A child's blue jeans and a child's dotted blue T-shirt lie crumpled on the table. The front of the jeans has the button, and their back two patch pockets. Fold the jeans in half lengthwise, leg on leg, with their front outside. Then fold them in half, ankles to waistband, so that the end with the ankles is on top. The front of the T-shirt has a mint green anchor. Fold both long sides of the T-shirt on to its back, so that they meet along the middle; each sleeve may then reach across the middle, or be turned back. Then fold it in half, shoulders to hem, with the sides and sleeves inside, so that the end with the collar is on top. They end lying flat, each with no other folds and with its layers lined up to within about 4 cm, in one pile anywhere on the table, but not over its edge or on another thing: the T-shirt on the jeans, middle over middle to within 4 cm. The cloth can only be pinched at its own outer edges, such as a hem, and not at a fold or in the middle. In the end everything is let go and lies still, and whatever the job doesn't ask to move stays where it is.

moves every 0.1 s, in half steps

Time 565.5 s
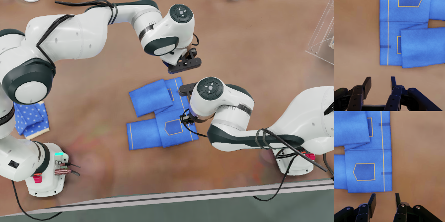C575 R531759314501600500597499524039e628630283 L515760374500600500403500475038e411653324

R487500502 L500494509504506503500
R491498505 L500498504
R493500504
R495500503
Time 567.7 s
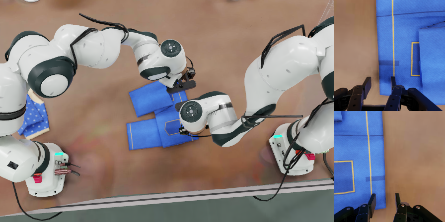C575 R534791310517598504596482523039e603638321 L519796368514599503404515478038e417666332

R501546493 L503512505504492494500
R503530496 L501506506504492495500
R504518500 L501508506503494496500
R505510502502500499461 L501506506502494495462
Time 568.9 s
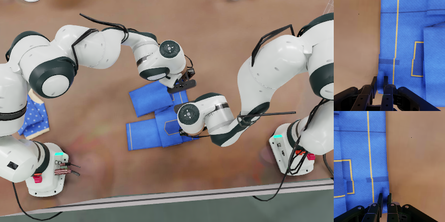C575 R534795310518598505596481523011e599640323 L520796370516599505405517475012e418666332

R482436491 L469442489
R478420493 L462426488
R478414500 L460414487
R489432505 L461428486
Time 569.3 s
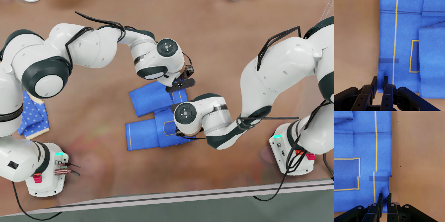C575 R529788308517599504596483521011e602638320 L519790370517598507405519476012e415662330

R501452506 L467448483
R510470506 L471466483
R512480505498496496490 L477478482495498503490
R513484504497496495490 L480482483495498503490
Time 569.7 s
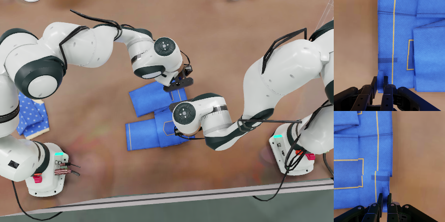C575 R529785308517598505596483521011e604637317 L517787369517598508405519476012e413658329

R513484503497496495490 L483480484495498503490
R511486503 L483480489
R505488502 L487482493
R503492501 L491488496
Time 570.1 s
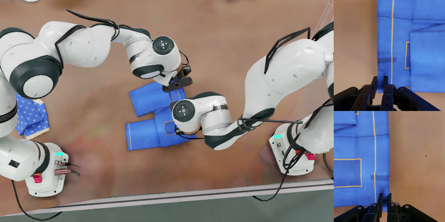C575 R530783309518598504595481523011e605636317 L515785368517598506405518474012e412657328

R503496501 L495496498
hold
L503506501
R502504499 L504506503
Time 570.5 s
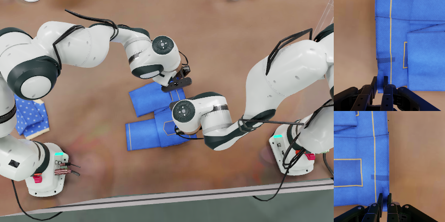C575 R530783309519598504595481523011e606636316 L514784367516599506405517475012e411656328

R502504499 L505504504
L505504504
L506504504
L505504502
L505504502
L505504502
R497484499497498504490 L500486500498498501490
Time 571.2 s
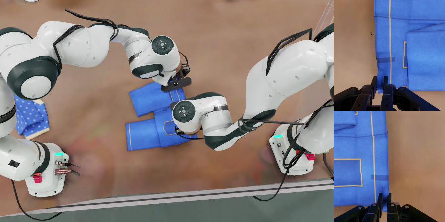C575 R530783309519598504595481523011e606635315 L514784367516599506405517475012e411655328

R497466499496496506490 L493466499497494504490
R497440499497490511490 L485440497496490506490
R497420504500486513490 L475416495497488511490
R505404509503480514490 L460396491496482513490
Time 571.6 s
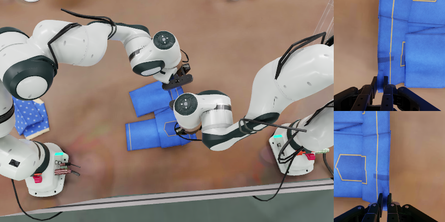C575 R529776306515599497595486528011e611633309 L513779367513599503405513470012e409653326

R510394515505474515490 L447384489496476513490
R520388521505466515490 L435378484496470513490
R523382524506462517490 L426378477497464515490
R523378524504458516490 L417380468497458515490
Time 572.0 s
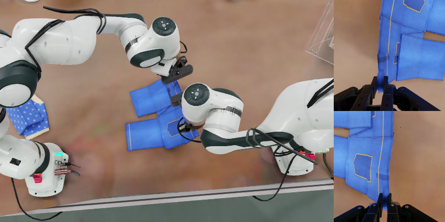C575 R530761308508600497590494542011e623630288 L507762365506600499409505458012e404645319

R524376521502456517490 L410382465497452515490
R524372521499452516490 L405378459495448516490
R523372519495448516490 L401374456496446518490
R522366520493446517490 L402368453497442517490
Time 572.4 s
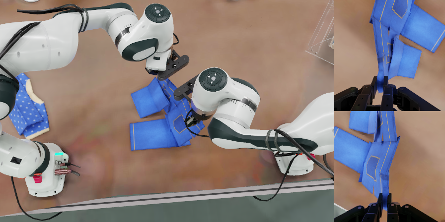C575 R533744312501600497578501563011e637632275 L496745359499600493421496439012e397637308

R517362520492444515490 L405362450498442519490
R511358521492446515490 L410362447499442516490
R506358521491448513490 L416364449501442515490
R503358523491448509490 L423364450502442513490
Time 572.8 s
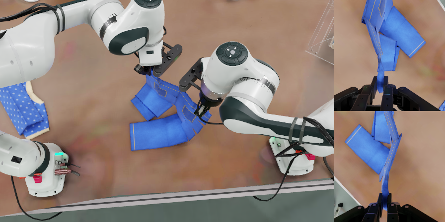C575 R535724316494600493558509581011e646633272 L486725351494599489439487422012e391631295

R501356529492448506490 L428364451502442508490
R498356535495448503490 L437362451501444506490
R497356542497450499490 L443358455503444505490
R492356547498450496490 L448358455502444504490
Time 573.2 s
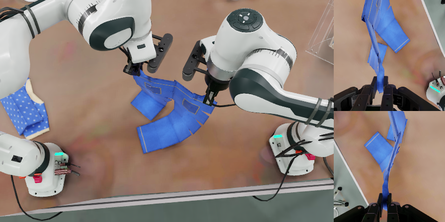C575 R536703320493599488536514592011e647633274 L478705342494599485460484410012e385628282

R487358549497452495490 L453358457504444503490
R483358554497452495490 L457358455502444504490
R479360556497452495490 L461358455501444502490
R477362552497452495490 L471360447501444502490
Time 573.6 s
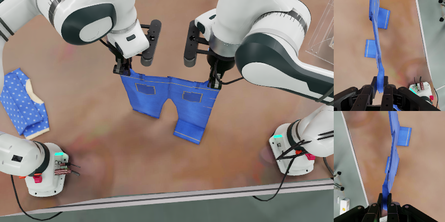C575 R536683324495599486513515598011e643630281 L473684333496598483482482403012e381628273

R479362547497454495490 L477362442501444502490
R485382528499460494490 L490384436501450502490
R492402511499468494490 L501404432501458502490
R509438478501480493490 L516440427501468502490
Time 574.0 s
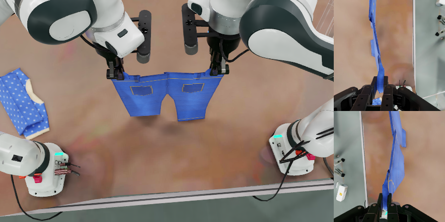C575 R535666325498598483493517598011e638629288 L472667322500598482501482402012e379628267

R523466452504490494490 L530468422501478502490
R540484424504496494490 L542488407501484502490
R552492399 L551496393501486502490
R563498378 L557498379504488503490
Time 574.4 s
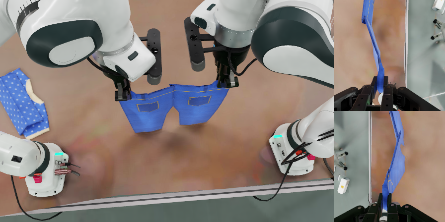C575 R539662313502598482487518598011e641629285 L478665306499598480504480402012e379629264

R574504363504506498490 L562496370505488502490
R578506357504508500490 L567494367506488499490
R580508358504510500490 L571494367505488497490
R577510364503510501490 L573494375504486495490
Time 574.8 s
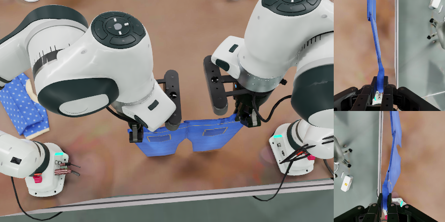C575 R549662290502599483486517598011e653633276 L486665283497598482504482402012e380629261

R572510373503510501490 L575494383503486496490
R563510389502510499490 L572492398502488495490
R556510402502510499490 L571492410500488496490
R544508424501510497490 L561490431498488496490
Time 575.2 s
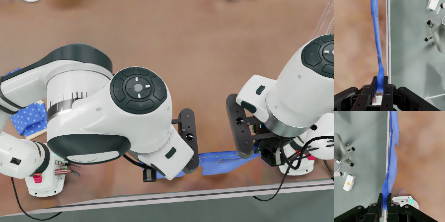C575 R558662271501599484486516598011e663639268 L493665264498598482505482402012e382629261

R535506437499510498490 L556490447500488496490
R526504458499510498490 L546490472501488497490
R517504471499510498490 L540490486503490496490
R511502486499510498490 L534490501503490496490
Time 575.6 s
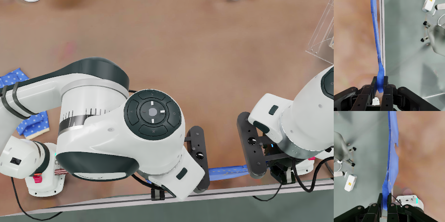C575 R562663264501599485486515598011e667642266 L497665256497598481505481402012e385629265

R507502492498508496490 L530492507504490495490
R504500498498508496490 L527492513504488495490
R503500501498508496490 L523494515506488495490
R503500501499508498490 L523494515506490495490
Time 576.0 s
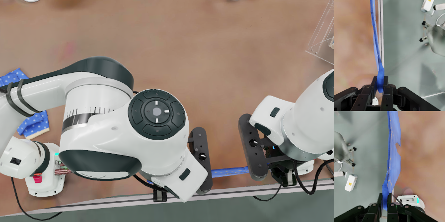C575 R563663263501599485487515598011e667642265 L498665256498598480506480402012e386629266

R503498501499508498490 L522494516506490495490
R501498502499506498490 L518496513504492495490
L513496507504494498490
L507498505
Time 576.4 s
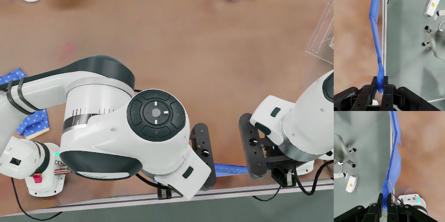C575 R563663263501599484490516598011e667642266 L500664257500598483509483402012e386629267

hold
hold
hold
hold
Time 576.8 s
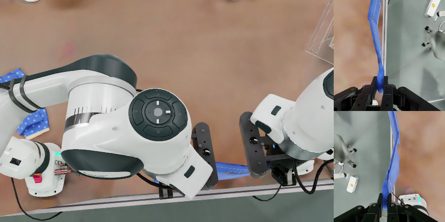C575 R563663263501599484490516598011e668642266 L501664258500598483509483402012e387629268

hold
hold
hold
hold
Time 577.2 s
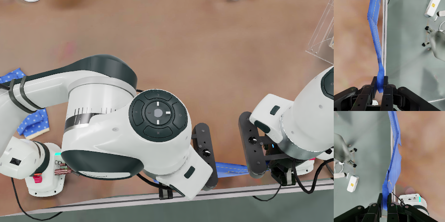C575 R563663263501599483490517598011e667642266 L501664257500598483509483402012e387629268

hold
hold
hold
hold
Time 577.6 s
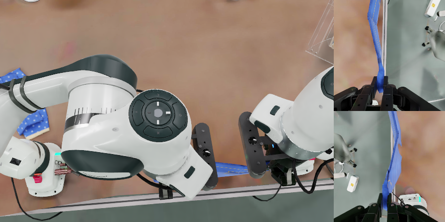C575 R563663263501599483490517598011e667642266 L501664257500598483509483402012e387629268

hold
hold
hold
hold
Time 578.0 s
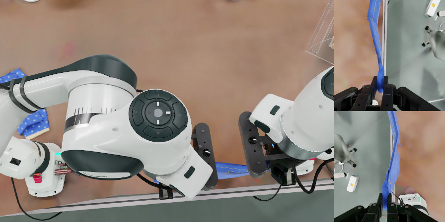C575 R563663263501599484490516598011e667642266 L501664257500598483509483402012e387629268

hold
hold
hold
hold
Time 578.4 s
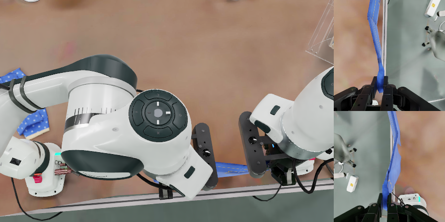C575 R563663263501599484490516598011e667642266 L501664257500598483509483402012e387629268

hold
hold
hold
hold
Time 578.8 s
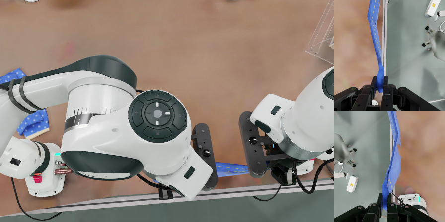C575 R563663263501599484490516598011e667642266 L501664257500599483509483402012e387629268

hold
hold
hold
hold
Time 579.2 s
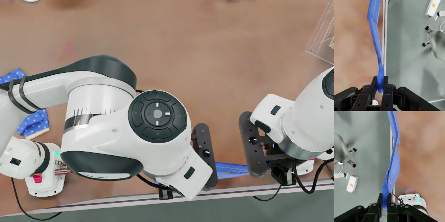C575 R563663263501599484490516598011e667642266 L501664257500599483509483402012e387629268

hold
hold
hold
hold
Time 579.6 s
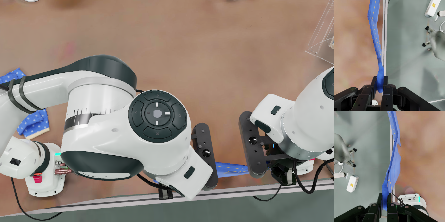C575 R563663263501599484490516598011e667642266 L501664257500599483509483402012e387629268

hold
hold
hold
hold
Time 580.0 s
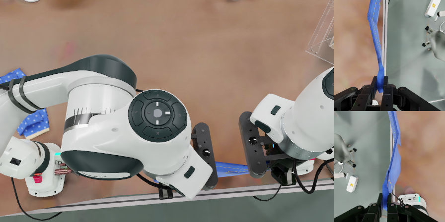C575 R563663263501599484490516598011e667642266 L501664258500599483509483402012e387629268

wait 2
R501500502 L496502502
R502500504 L496502505
R501502511 L496502509
R501502515 L496502513
R499504525 L495502521
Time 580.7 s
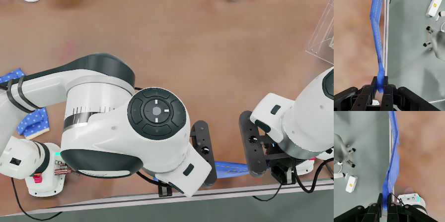C575 R563663264501599485491515598011e667642267 L500664259500599484510484402012e386629268

R499504534 L494504528
R499508546 L493508535
R498516553 L491512540
R495524561 L491518545
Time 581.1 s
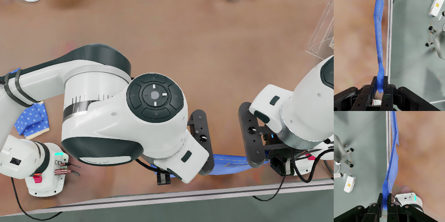C575 R563663270502599486491514599011e667641267 L499665266500599485509485402012e386629268

R493530566 L491522549
R491534574 L492526556
R491536579 L494528559495500498490
R489538584 L497532564494500496490
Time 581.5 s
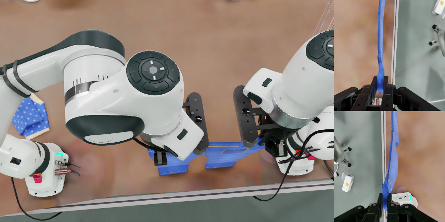C575 R562667280502599486491515599011e666641268 L497669277498599485510485402012e385629267

R491540588 L501534567494500496490
R490540590 L503536568495500496490
R490542590 L506536569497500495490
R490542590 L505536572497500495490
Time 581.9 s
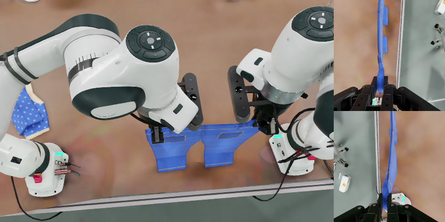C575 R561671293502599485491515599011e664639270 L495673289498599484510484402012e384628269

R489542589 L506538573
R491542588499498503490 L505538576
R491542588 L506540578
R492542590 L507540580503502496490
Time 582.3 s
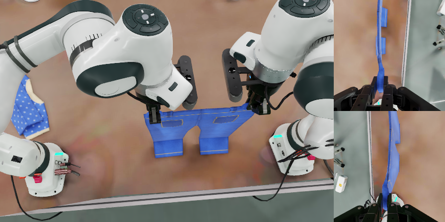C575 R560676306502599486491514599011e662637272 L494678301499599483510483402012e385628270

R492542590 L508542581
R492542590499498503490 L510542580
R492542590 L510542582
R491542588 L512542581
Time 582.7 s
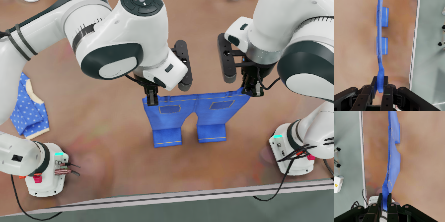C575 R558681319502599487491514599011e658635275 L492682314499599485510485402012e385628274

R491542588 L512544581
R492542590499498503490 L512544581501502497490
R492542590 L512544581
R492542590 L514544580
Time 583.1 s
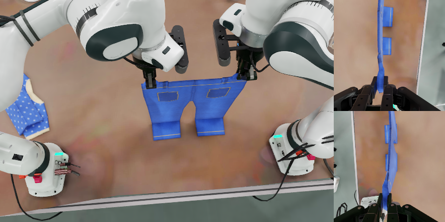C575 R557686332502599487491513599011e654633279 L491687327499599485511486402012e387628279

R492542590499498503490 L514544580
R492542590 L515544582
R492540590501498502490 L515544582
R491550588 L518554583501504497490
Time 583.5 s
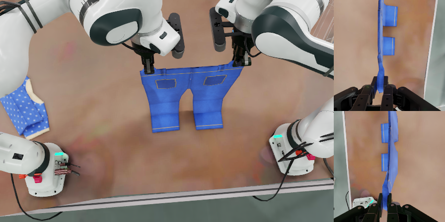C575 R556692345502599488491512599011e649631283 L489693340499599486511487402012e388629285

R491560588502498504490 L519564582
R489570589 L521574581501504497490
R492578590502498504490 L519582580501502497490
R494584589 L519586580
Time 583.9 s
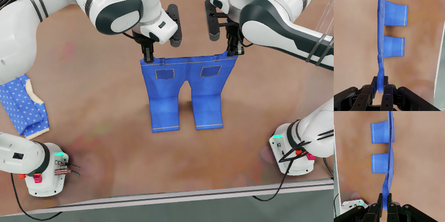C575 R554700358502599490491511599011e643629289 L488701353499599488511488401012e389630293

R495584588501500502490 L517590581501502497490
R495584588 L516590579
R495584588 L518590579
R496586585492498502490 L517592577492502497490
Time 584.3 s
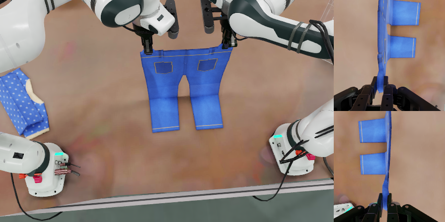C575 R553712371502599490491510599011e637628296 L486712366499599489511489401012e391632302

R496588585485498501490 L518594576485502497490
R494586586479498499490 L521594577479502495490
R487584590476500501490 L526596581477502494490
R480584589474500502490 L528596582474502493490
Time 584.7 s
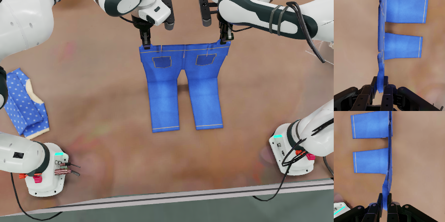C575 R554725382504598482490518598011e628629308 L484724377499598481511481402012e393638314

R476584589472502503490 L529598579474502493490
R477584586472502503490 L528598578472502494490
R477582583472500503490 L525596575471504497490
R479580582470500502490 L524594573470504498490
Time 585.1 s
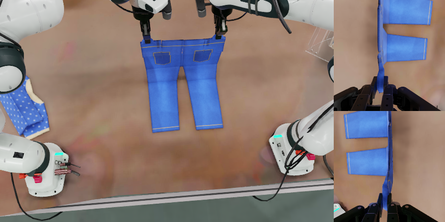C575 R553738395505596472491528596011e617634324 L483737390502595470510470405012e396649329

R478578581470500502490 L524596573470502499490
R479578582470502502490 L525598575472502498490
R478578585470502502490 L527602574472502498490
R478582581468502503490 L529608570479500490490
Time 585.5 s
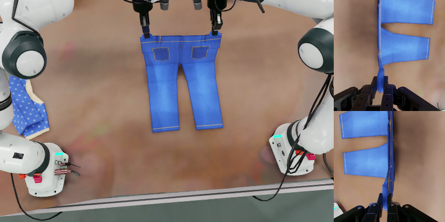C575 R552750406506592461492540591011e608645341 L482748402504591459509458410012e399664342

R479586578467500501490 L530614568487498484490
R477590574467500501490 L526618563492498479490
R477594574467500501490 L525616562497496477490
R475594574469502505490 L527614562500494473490
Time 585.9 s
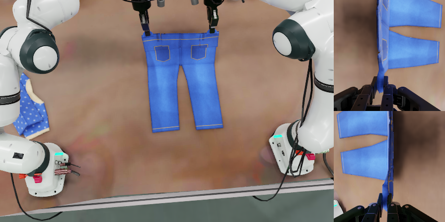C575 R552763417508585448493552585011e602663357 L482762413512589456506455411012e401678349

R473596574470502507490 L526614561502492472490
R473594574483504515490 L528612555502492470490
R471594575496506522490 L531608552504492469490
R474566563503506523490 L533580539502492472490
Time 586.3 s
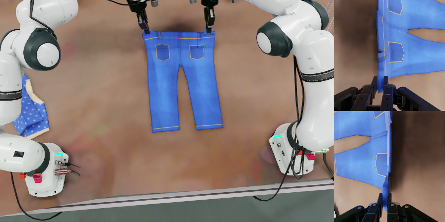C575 R551779426504582442492558581011e600684368 L480776424524589461503459409012e398686353

R474536551505504522490 L534552527501492475490
R476510532505504518490 L539528510497494481490
R476496519503502514490 L539516498498496487490
R478494509501502511490 L539514489495498491490
